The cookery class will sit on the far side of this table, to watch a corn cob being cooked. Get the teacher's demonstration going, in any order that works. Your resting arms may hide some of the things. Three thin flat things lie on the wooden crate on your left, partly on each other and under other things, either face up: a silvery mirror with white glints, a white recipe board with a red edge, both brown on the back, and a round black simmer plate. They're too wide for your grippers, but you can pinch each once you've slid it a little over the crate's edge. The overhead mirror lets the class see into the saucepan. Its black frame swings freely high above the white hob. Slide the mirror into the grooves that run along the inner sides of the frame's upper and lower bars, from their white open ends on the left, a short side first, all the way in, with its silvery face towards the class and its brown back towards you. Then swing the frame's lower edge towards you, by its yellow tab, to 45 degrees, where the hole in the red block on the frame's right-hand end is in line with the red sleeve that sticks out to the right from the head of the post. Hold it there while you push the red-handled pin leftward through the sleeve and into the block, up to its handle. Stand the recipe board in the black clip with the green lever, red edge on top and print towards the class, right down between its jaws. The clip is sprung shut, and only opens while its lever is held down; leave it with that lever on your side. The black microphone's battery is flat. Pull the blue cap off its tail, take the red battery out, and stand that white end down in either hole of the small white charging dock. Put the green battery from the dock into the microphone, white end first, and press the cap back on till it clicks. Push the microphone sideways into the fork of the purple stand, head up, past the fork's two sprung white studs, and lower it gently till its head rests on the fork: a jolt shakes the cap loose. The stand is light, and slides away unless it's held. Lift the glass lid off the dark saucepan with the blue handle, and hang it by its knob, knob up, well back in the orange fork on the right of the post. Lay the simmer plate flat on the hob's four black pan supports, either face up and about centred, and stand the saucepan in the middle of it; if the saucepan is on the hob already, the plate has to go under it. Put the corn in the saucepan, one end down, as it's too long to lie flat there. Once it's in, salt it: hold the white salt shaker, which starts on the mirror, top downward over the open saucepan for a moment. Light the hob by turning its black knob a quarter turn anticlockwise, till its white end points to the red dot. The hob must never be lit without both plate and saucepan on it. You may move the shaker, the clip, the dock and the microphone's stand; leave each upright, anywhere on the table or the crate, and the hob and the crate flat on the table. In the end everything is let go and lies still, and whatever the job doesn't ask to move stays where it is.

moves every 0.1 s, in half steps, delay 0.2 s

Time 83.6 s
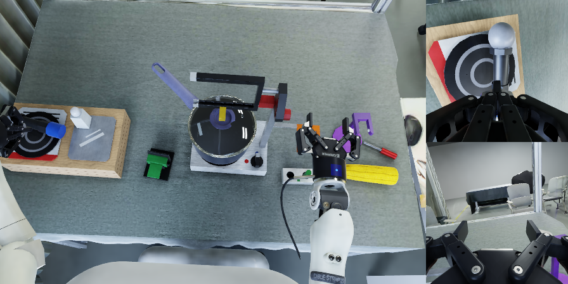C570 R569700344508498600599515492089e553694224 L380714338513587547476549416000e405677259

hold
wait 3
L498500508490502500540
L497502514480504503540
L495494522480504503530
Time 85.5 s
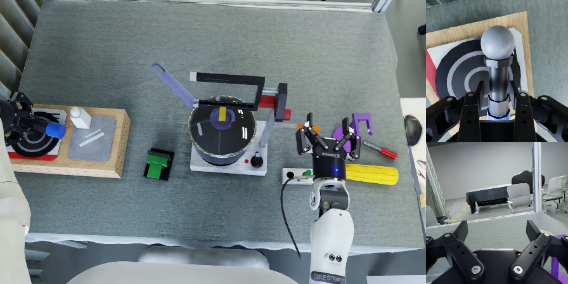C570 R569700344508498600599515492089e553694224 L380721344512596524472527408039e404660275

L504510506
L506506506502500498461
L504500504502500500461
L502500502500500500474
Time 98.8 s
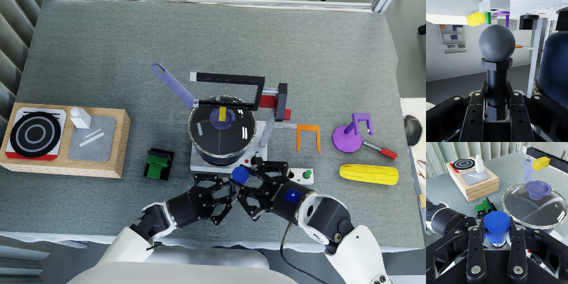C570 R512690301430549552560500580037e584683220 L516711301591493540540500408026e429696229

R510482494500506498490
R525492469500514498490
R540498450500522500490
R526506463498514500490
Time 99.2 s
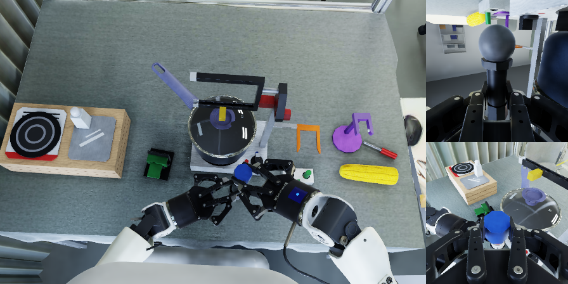C570 R513684300432549555563500578037e585682220 L516711301591493540540500408026e429696229

R529530475498516498490
R541544478500522498490
R535548472496520500490
R531554485496518500490
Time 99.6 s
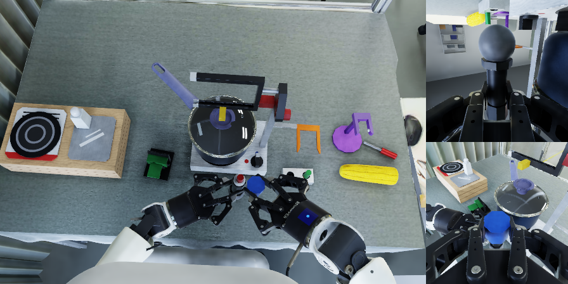C570 R520687294440549564572498569037e586680207 L516711301591493540540500408026e429696229

R532564495498518500490
R534572494496518500490
R520546495496510500490
R516546501498510498490
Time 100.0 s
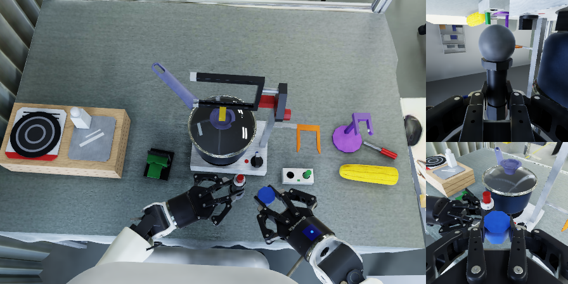C570 R527698292449549571581499559037e583679195 L516711301591493540540500408026e429696229

R520558509500512498490e471512483
R522572507496514500490
R516544503498508500490
R512544507498508500490
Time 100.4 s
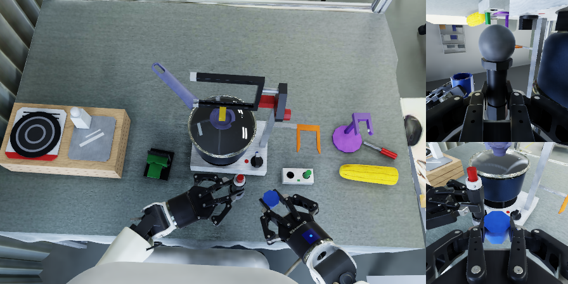C570 R531709293455550574585499552037e579680190 L516711301591493540540500408026e429696229

R517560513500510500490
R519570517500510500490
R511542512
R509540512498506500490
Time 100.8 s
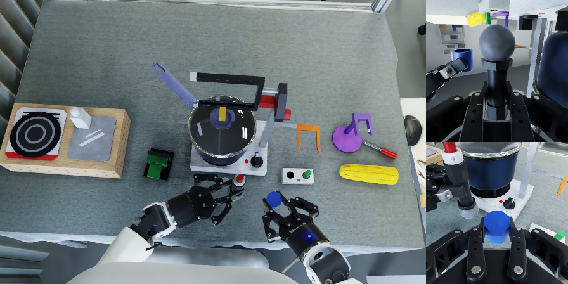C570 R535720295460550577588499547037e576682190 L516711301591493540540500408026e429696229

R513554517500508500490
R515562519500508500490
R511542516
R507534512500504500490
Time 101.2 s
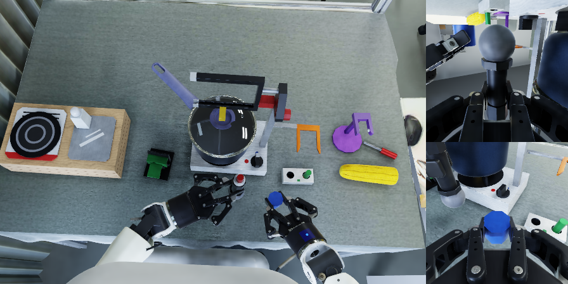C570 R538730298464550579591499542037e573685192 L516711301591493540540500408026e429696229

R504532510
R504530508500504500490
R504524508
R502520506
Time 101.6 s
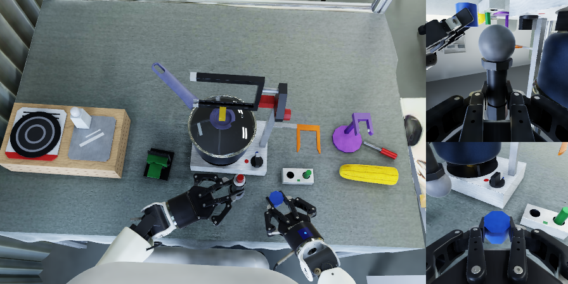C570 R540738300466550580592499540037e571687195 L516711301591493540540500408026e429696229

R500510504
R498508502
R498512502
R498516502
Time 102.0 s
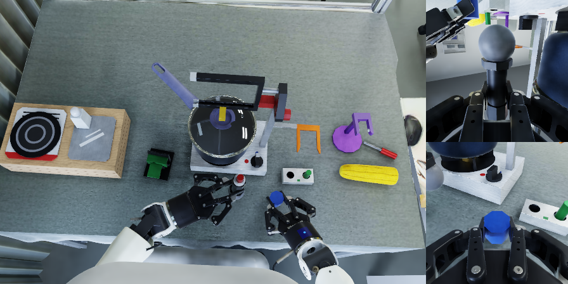C570 R540741301467550580592499539037e570688196 L516711301591493540540500408026e429696229

R498514502
R498510500
R498506500500502498518
R498502502500502498518
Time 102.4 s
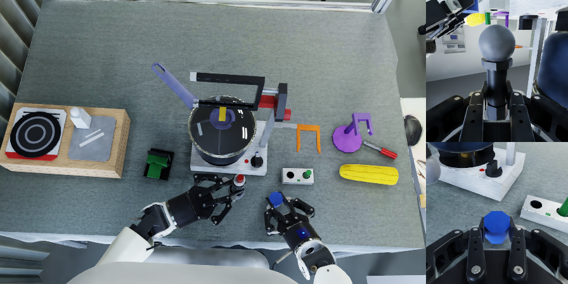C570 R540744301467550580592499539037e569688197 L516711301591493540540500408026e429696229

R498502500498500500516
hold
hold
hold
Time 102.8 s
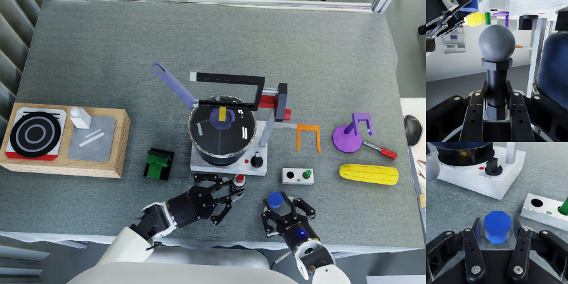C570 R540744301467550580592499538053e569688197 L516711301591493540540500408026e429696229

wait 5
R504458490
R507416480
R505418480502496500479
R495438484500490500479
R475428489500478500485
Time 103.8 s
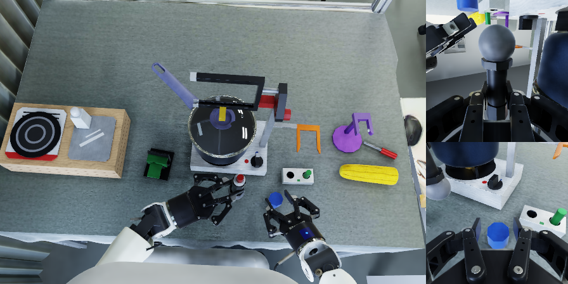C570 R540733299466550580592499539050e572686194 L516711301591493540540500408026e429696229

R462410492500470500500
R460402494502466500500
R460398498504466500500
R460398498504466498500
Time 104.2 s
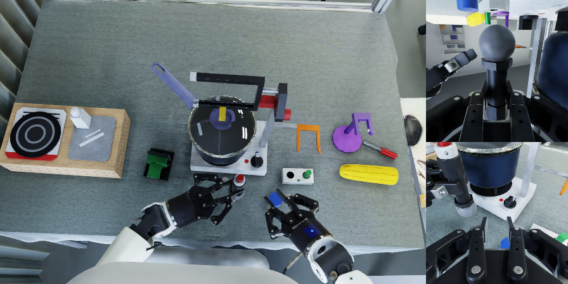C570 R534717296453550572584501554032e579682194 L516711301591493540540500408026e429696229

R458396500504466500500
R466414502504472500500
R472430503504476498500
R478456505502484500500
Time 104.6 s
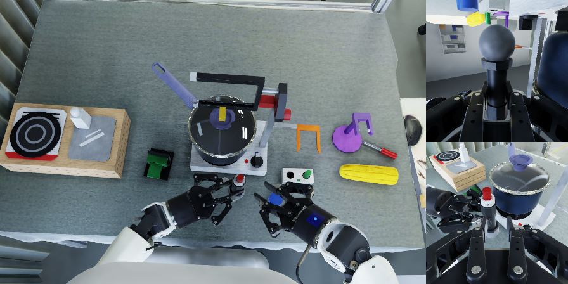C570 R525698295437550559569501573032e588679203 L516711301591493540540500408026e429696229

R484474509502490500500
R486492507
R488500509
R488506509
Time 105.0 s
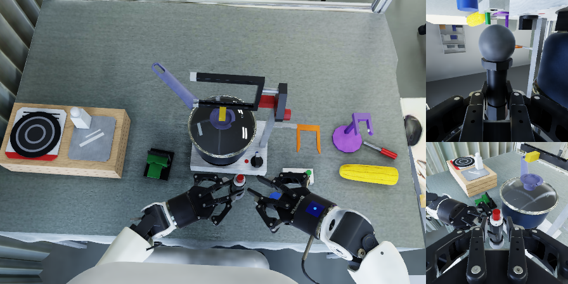C570 R521689296431549553560500580032e591678211 L516711301591493540540500408026e429696229

R488506511
R488506511
R494504506
hold
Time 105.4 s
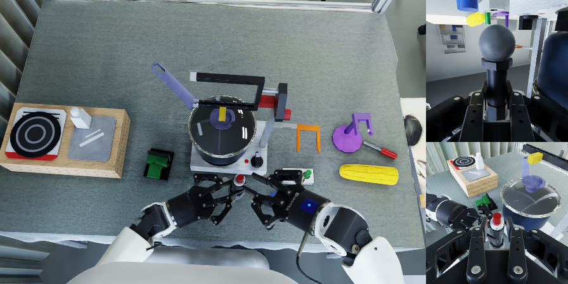C570 R518690297431549552560500580032e589679213 L516711301591493540540500408026e429696229

hold
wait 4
R490506506
R484510511
R482508511
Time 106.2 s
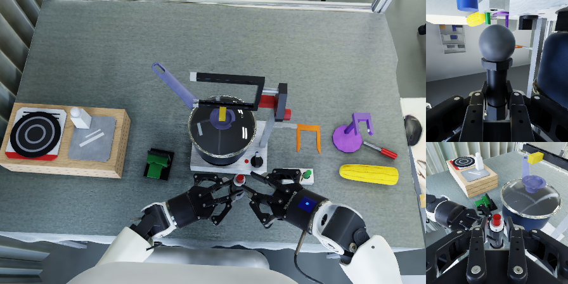C570 R518691298431550552560500580032e588680214 L516711301591493540540500408026e429696229

R490504508
R492504506
R492506506
R490508506500502500500
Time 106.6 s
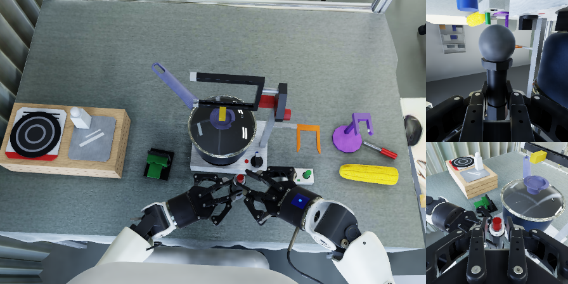C570 R515692300431549553560500580032e586682216 L516711301591493540540500408026e429696229

R488508509
R488506509
R492502504500500502493
R498500502500500500493
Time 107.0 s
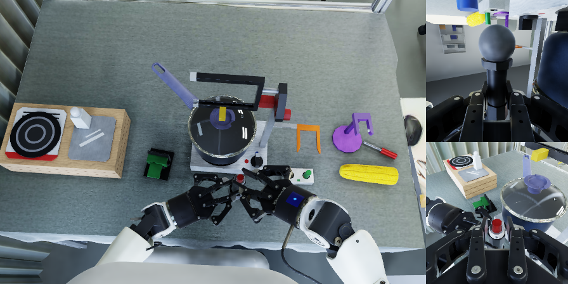C570 R513694301431549553561500579032e584683217 L516711301591493540540500408026e429696229

R500500500500500500487
R500500500500500500487
R500500500500500500487
R500500500500500500489
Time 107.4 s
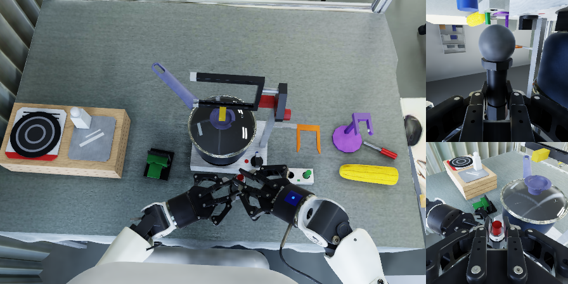C570 R513694302431549553561500579021e583683217 L516711301591493540540500408026e429696229

R500500500500500500491
R500500500500500500491
R500500500500500500495
R500500500500500500495
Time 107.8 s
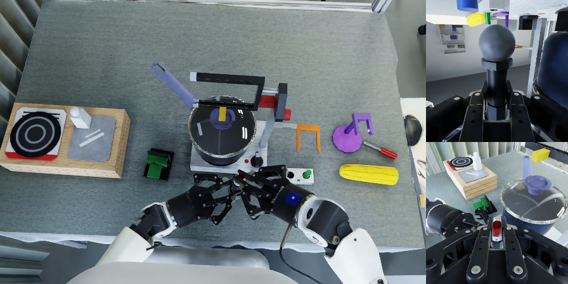C570 R513694302431549553561500579015e583683217 L516711301591493540540500408026e429696229

R500500500500500500494
hold
hold
hold
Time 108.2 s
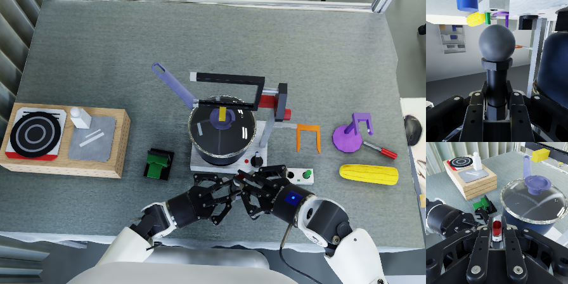C570 R513694302431549553561500579015e583683218 L516711301591493540540500408026e429696229

R500486500
R500470500
R500458500
R500454502
R502458502
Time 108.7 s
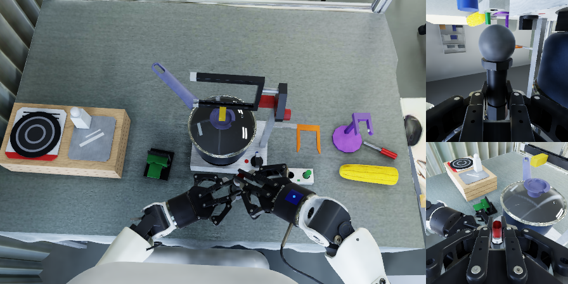C570 R513691301431549553561501579015e584683219 L516711301591493540540500408026e429696229

R504462504502502500490
R514472507502510500490
R520476509502514500490
R537500512500524498490
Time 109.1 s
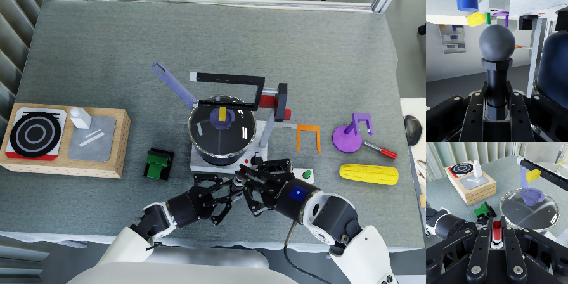C570 R513683302432549554563500578015e585682221 L516711301591493540540500408026e429696229

R549520518500532498490
R551538516500534502490
R549546516500536502490
R530536507496522500490
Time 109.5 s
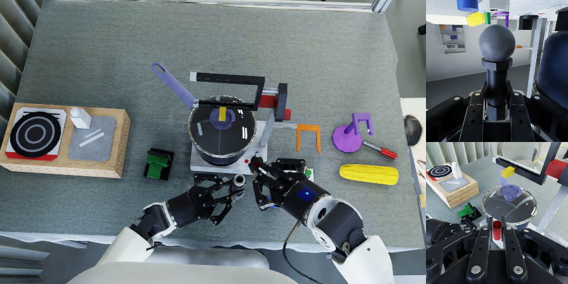C570 R522684306444549567576499565015e584683217 L516711301591493540540500408026e429696229

R528534507496520502490
R543544516500528500490
R530538509498520500490
R528540509498520502490
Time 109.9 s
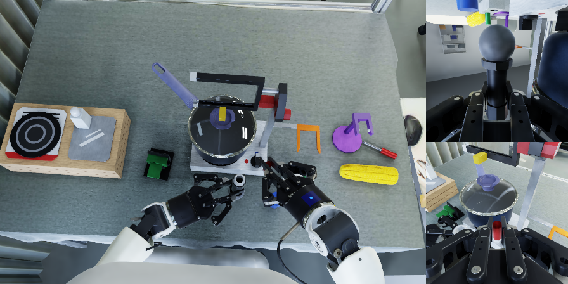C570 R530692309458549577588499548015e580685210 L516711301591493540540500408026e429696229

R541548516500528500490
R532544509498522500490
R528542509498522502490
R539552512498526500490
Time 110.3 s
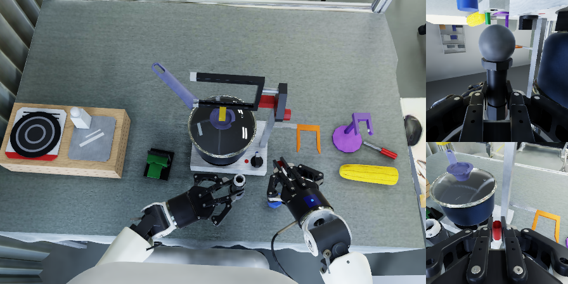C570 R537700312472549583594499533015e575687206 L516711301591493540540500408026e429696229

R532550509498522500490
R531550511498522500490
R537556512498526502490
R533552511500524502490
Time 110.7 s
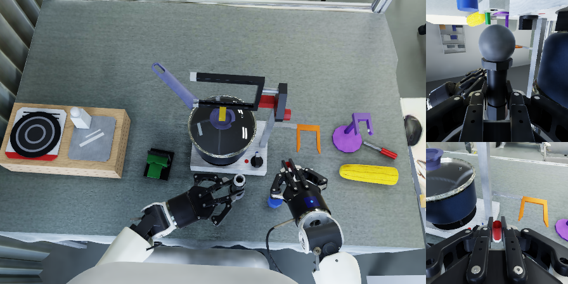C570 R544710314486549586599499517015e569689204 L516711301591493540540500408026e429696229

R526546509500518500490
R520542507498514500490
R516534507498512500490
R512522507500510500490
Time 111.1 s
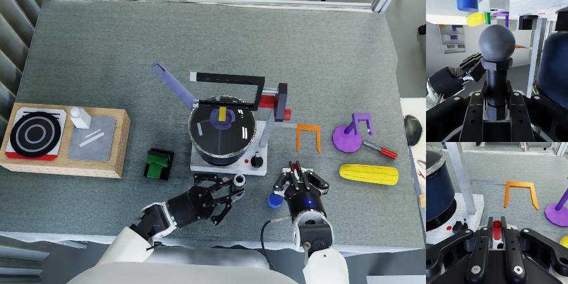C570 R551720316499550587600499502015e564691204 L516711301591493540540500408026e429696229

R506518504
R502516502
R502516502
R500514502
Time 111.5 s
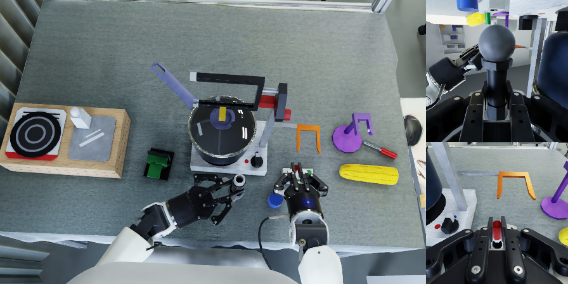C570 R553725317504550586600499496015e561692204 L516711301591493540540500408026e429696229

R498514502
R498514502
R498512502
R498506502
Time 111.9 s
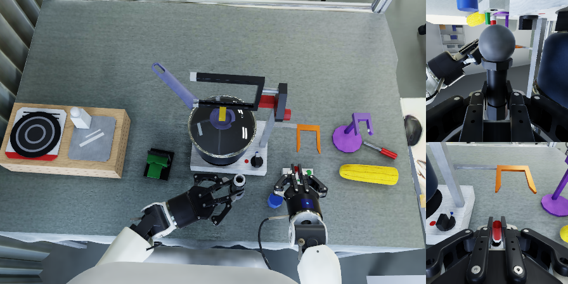C570 R553728317504550586600498496015e561692205 L516711301591493540540500408026e429696229

hold
hold
hold
hold
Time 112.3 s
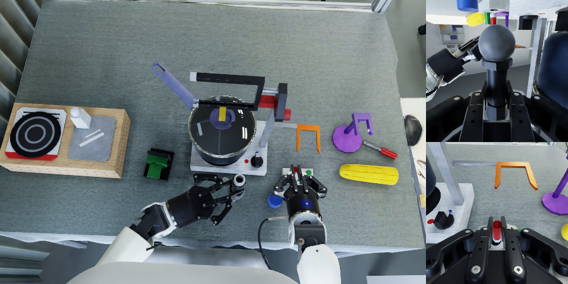C570 R553730317504550586600499496015e561693205 L516711301591493540540500408026e429696229

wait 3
R498504498502500502490
R498510498
R500516496
R500518496
R500518498
R500518498
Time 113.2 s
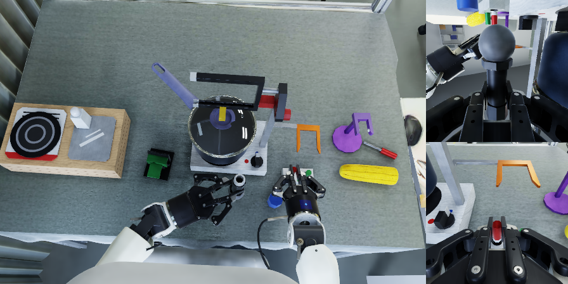C570 R553731318504549587600500496015e560693205 L516711301591493540540500408026e429696229

R500518500
R500518500
R500512500500500500516
R500504500500500500516
